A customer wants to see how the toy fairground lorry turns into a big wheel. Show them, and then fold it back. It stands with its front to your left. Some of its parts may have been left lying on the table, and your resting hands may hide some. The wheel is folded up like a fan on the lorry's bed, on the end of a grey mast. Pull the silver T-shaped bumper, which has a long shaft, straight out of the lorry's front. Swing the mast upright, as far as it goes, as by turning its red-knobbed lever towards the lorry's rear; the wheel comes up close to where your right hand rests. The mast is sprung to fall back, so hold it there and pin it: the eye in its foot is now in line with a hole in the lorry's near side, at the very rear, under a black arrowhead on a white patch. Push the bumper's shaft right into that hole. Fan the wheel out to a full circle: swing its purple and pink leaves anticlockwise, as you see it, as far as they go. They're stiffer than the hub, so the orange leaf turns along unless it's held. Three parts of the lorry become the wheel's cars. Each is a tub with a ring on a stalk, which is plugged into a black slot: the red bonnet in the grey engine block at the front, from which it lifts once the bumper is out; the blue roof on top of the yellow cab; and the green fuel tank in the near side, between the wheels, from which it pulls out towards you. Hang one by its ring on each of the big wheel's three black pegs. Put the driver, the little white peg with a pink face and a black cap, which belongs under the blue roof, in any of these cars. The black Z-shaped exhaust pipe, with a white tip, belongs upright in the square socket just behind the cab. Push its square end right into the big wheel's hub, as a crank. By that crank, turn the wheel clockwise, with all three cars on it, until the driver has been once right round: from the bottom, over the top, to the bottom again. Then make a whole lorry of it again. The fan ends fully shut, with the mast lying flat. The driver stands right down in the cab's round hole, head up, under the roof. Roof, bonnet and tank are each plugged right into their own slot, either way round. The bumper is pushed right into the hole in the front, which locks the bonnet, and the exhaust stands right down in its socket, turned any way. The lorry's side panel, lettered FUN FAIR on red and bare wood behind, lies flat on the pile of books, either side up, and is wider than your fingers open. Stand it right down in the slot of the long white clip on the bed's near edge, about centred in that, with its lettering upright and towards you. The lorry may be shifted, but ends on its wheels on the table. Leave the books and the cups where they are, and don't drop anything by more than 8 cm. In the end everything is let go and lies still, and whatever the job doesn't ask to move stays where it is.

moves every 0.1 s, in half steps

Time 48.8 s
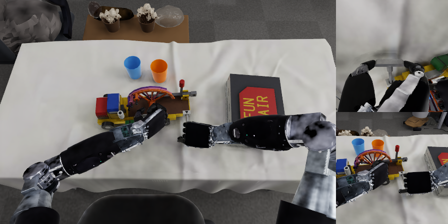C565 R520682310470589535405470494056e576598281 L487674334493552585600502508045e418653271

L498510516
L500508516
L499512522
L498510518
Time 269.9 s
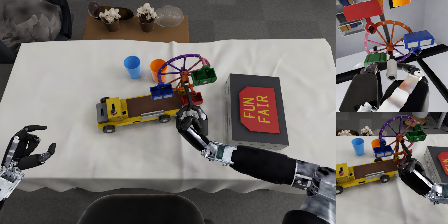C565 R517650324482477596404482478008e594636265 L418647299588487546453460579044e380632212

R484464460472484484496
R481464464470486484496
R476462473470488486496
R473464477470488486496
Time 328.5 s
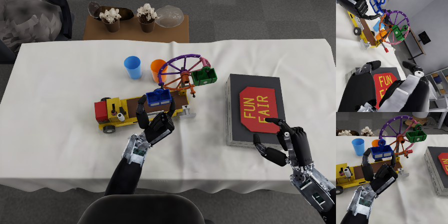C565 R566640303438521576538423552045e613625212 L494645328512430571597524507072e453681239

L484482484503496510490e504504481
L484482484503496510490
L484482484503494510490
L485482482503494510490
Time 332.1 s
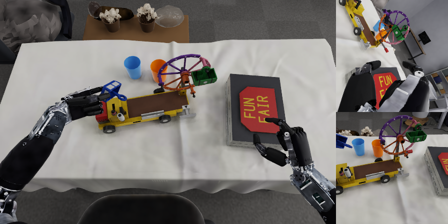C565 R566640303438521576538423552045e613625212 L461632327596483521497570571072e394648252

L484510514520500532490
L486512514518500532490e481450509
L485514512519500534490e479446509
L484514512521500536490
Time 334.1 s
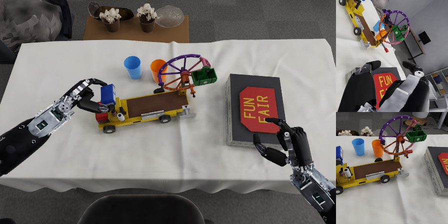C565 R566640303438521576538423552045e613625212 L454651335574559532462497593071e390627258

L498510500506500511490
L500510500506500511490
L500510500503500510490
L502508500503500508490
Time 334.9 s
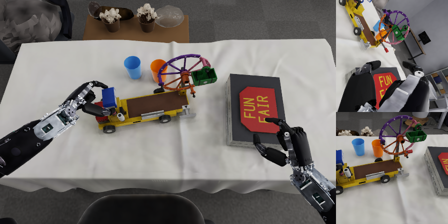C565 R566640303438521576538423552045e613625212 L454656334566566536463487592071e390627258

L502508500503500508490e503486506
L502508498501500508490e501484506
L500504500503500508490
L500506500503500508490
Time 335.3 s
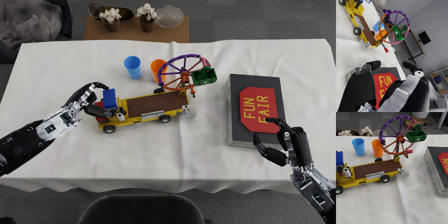C565 R566640303438521576538423552045e613625212 L454658334562569537464484592071e391625259

L500506500503500508490
hold
hold
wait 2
L500504498500500498490
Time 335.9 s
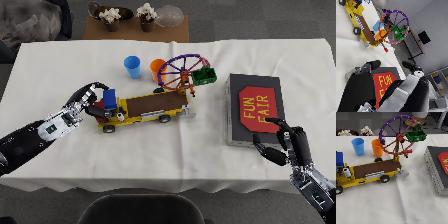C565 R566640303438521576538423552045e613625212 L454658334561570537464482592071e391625259

L497508496
L497510496497500496490
L498506498
L498506500
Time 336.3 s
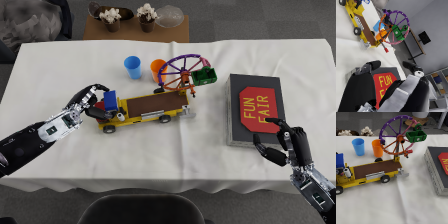C565 R566640303438521576538423552045e613625212 L454659334562569537464483592071e391626259

L498510500
L498512500
L498514498
L498514498
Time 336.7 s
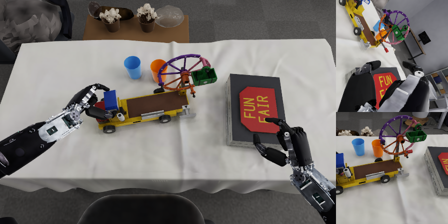C565 R566640303438521576538423552045e613625212 L454659334562568538464482592071e391626259

L496514499
L496514497e500492502
L496514497e500492502
L496514497
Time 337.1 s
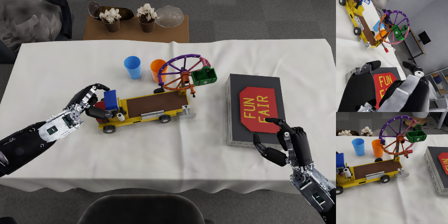C565 R566640303438521576538423552045e613625212 L455659334563568538464482592071e391625259

L496514497
L496514497
L496514497
L496514497
L496514497
L496514497
L496514497
L496514497
L496514497
L496502497
L496490497
L496492499
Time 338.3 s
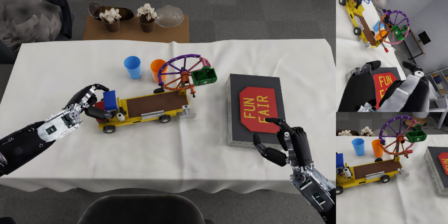C565 R566640303438521576538423552045e613625212 L454659334562569537464483592071e390624259

L498494500
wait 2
L498504500
L498508500
L498508502
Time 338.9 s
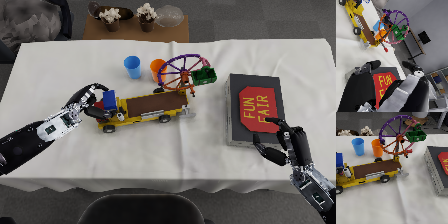C565 R566640303438521576538423552045e613625212 L454659334562569537464483592071e390624259

L498510502
L498512500
L500512500
L500510500
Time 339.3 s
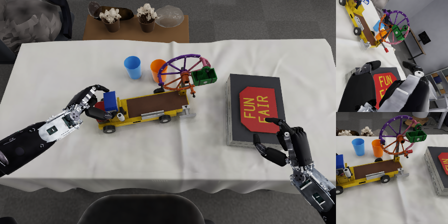C565 R566640303438521576538423552045e613625212 L454661334562569537464483592071e391625259

L498504500
hold
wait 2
L500508500
L500514500
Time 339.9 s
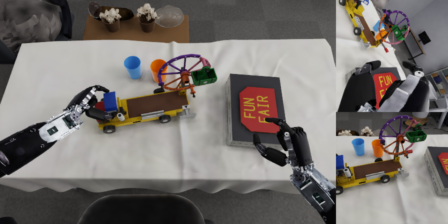C565 R566640303438521576538423552045e613625212 L454662334562569537464483592071e391625259

L500516500
L500514500
L500512500
L500510500
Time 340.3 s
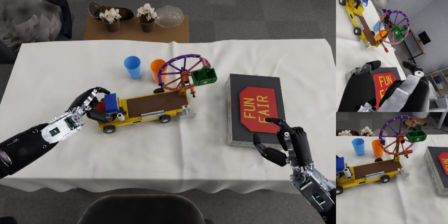C565 R566640303438521576538423552045e613625212 L454664334562569537464483592071e391626260

L500510500
L500510500
L500510500
L500510500
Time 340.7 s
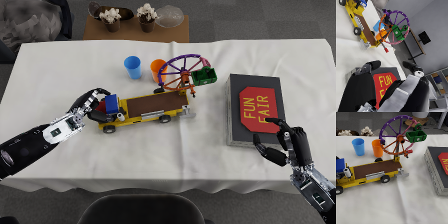C565 R566640303438521576538423552045e613625212 L454666334562569537464483592071e391627260

L500510500
L500510500
L500510500
L500510500
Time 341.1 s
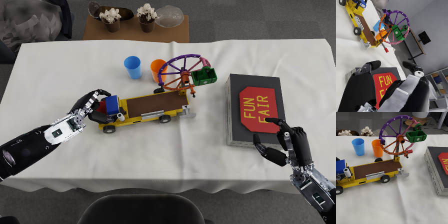C565 R566640303438521576538423552045e613625212 L454668334562569537464483592071e392628260

L500510500
L500512500
L500512500
L500512498
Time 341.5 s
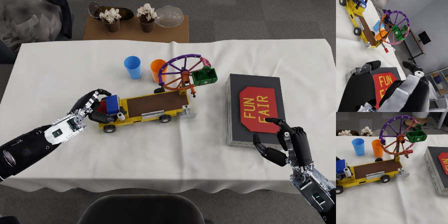C565 R566640303438521576538423552045e613625212 L454668334563569537464483592071e392628260

L500500500500500500490
L500500500
L500492500
L500492500
L500494500
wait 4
L500502500498500502490
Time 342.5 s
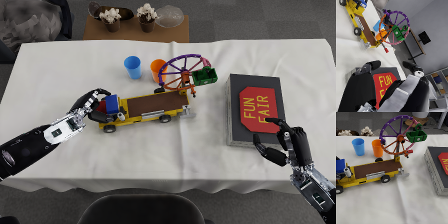C565 R566640303438521576538423552045e613625212 L454667334562569537464483592071e392628260

L502504500494500503490
L502506500
L502510500
L502512500
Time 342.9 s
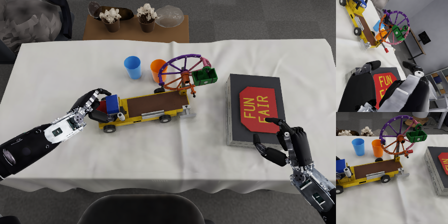C565 R566640303438521576538423552045e613625212 L454668334562570536464484592071e392628260

L502510500
L500506498
L500504498
L500504498
L500506498
L500506498
L500504500
L500504500
L500504498
L500504498
L500504500
L500504500
L500504498
L500500498
L500494498
L500486498
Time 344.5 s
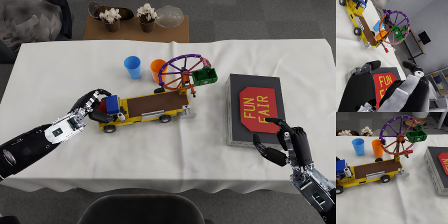C565 R566640303438521576538423552046e613625212 L454668334561570536464484592071e392627260

L500478500
L500472500
L500470500
L500470502
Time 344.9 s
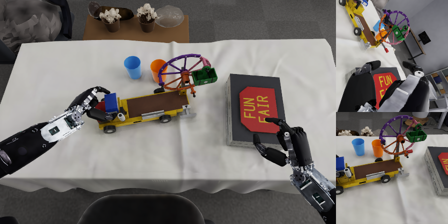C565 R566640303438521576538423552046e613625212 L454663334562570535464485592071e391625260

L500472502
L500472502
L500472500
L500480500
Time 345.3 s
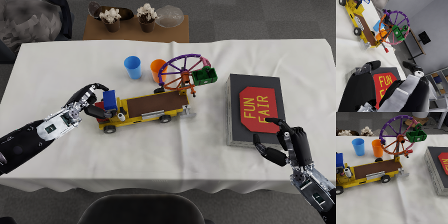C565 R566640303438521576538423552046e613625212 L454658334562570535464485592071e391624260

L500490502
L500496502
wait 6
L502502498
L503504494502500500490
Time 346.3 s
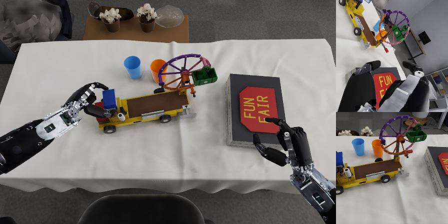C565 R566640303438521576538423552046e613625212 L454658334562570536464484592071e391623259

L503504494
L500502498
L500504500
L500508500
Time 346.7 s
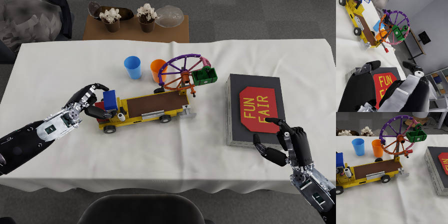C565 R566640303438521576538423552046e613625212 L454658333562570536464484592071e390624259

L500510500
L500508500
L500510498
L500512498
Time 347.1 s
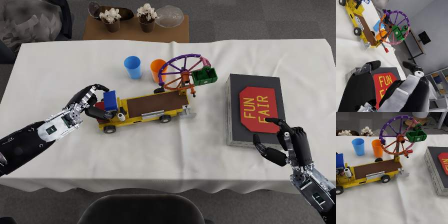C565 R566640303438521576538423552046e613625212 L454659333562570536464484592071e391624259

L500512498
L500508500
L500506500
hold
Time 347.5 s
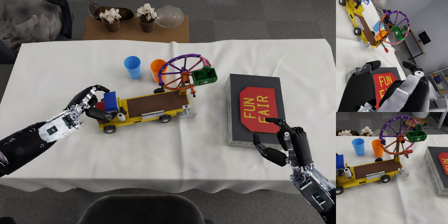C565 R566640303438521576538423552046e613625212 L454661333562570536464484592071e391624259

Le500492502
Le500490502
hold
hold
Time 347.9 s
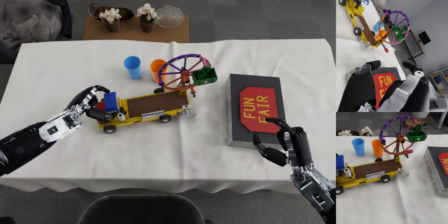C565 R566640303438521576538423552046e613625212 L454661333562570536465484592071e391624260

hold
L500506500
L500512500
L500516500
L502518498
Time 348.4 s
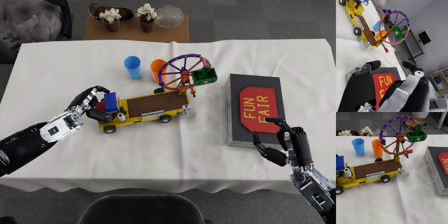C565 R566640303438521576538423552046e613625212 L454663334562570537464483592071e391624260

L502514498
L502512498
L502512498
L502512498
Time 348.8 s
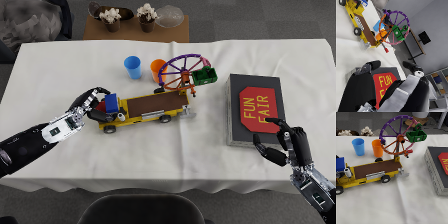C565 R566640303438521576538423552046e613625212 L454664334562570537464483592071e391625260

L502512498
L502514498
L502514498
L502512498
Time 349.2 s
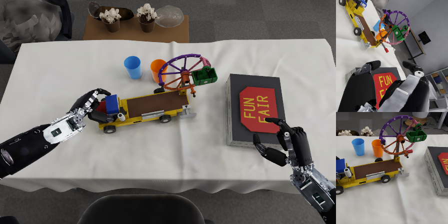C565 R566640303438521576538423552046e613625212 L454666334562570537464483592071e391626260

L502512498
L502512498
L502512498
L502512498
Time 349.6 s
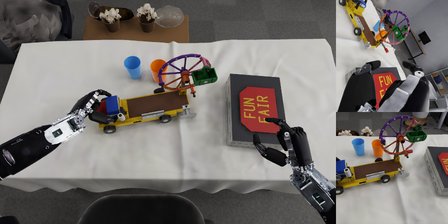C565 R566640303438521576538423552046e613625212 L454668334562569537464483592071e392627260

L502510498
L502510498
L502510498
L502508498
L502508498
L502510498
L502510498
L502508498
L502508498
L502510498
L502510498
L502508498
L502508498
L502510498
L502504500
L500498500
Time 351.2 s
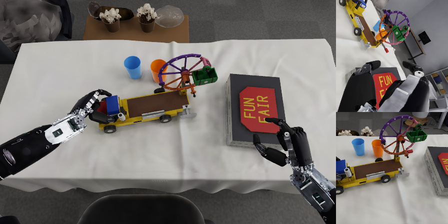C565 R566640303438521576538423552046e613625212 L454668334562569537464483592071e392627261

L500502500
L500508500
L500510500
L500512500
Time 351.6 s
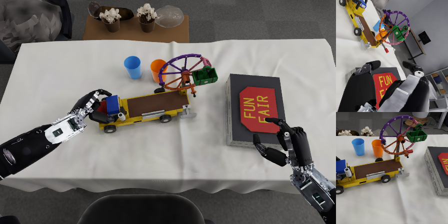C565 R566640303438521576538423552046e613625212 L454668334562569537465483592071e392627261

L500512500
L500510498
L500510498
L500510498
L500510498
L500510498
L500510498
L500510498
L500510498
L500510498
L500510498
L500510498
L500510498
L500506500
L500500500
L500492500496500503490
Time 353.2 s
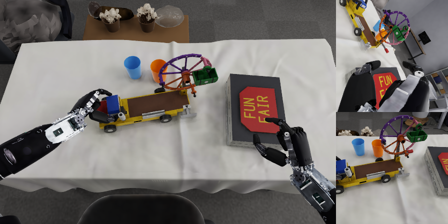C565 R566640303438521576538423552046e613625212 L454668334562570536465484592071e392627261

L500484502
L502476502
L502474500
L500472500
